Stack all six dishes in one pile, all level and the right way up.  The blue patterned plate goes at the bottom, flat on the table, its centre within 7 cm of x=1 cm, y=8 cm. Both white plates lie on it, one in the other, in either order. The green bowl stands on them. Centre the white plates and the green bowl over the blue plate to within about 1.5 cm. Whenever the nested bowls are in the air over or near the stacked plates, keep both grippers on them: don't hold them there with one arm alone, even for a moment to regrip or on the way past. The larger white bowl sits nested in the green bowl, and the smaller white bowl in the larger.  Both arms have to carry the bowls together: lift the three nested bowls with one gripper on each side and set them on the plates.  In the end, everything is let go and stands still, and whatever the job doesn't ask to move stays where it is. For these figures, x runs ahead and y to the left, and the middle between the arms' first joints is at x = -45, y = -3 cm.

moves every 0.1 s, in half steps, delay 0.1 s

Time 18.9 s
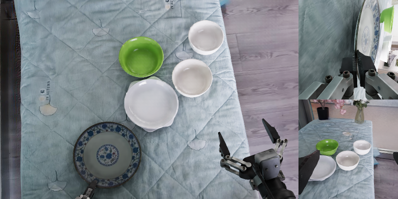C570 R547736321473525593596498528101e591713162 L463794300532545583516411542003e424716159

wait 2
L496508504
L493516507496500500498
L495522506
L499518506
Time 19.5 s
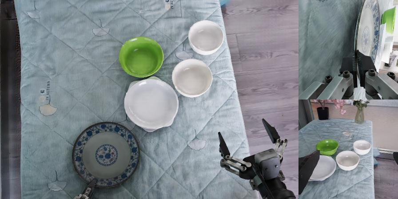C570 R547736321473525593596498528101e591713162 L462796300532546583516411543003e424716159

L502510502500500500514
L504502502500500500514
L504496502500500498511
L504496502
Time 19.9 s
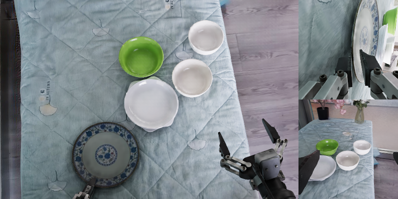C570 R547736321473525593596498528101e591713162 L462797301532546583516411543014e425717160

hold
hold
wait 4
L492492483498504504500
L486482464497510508500
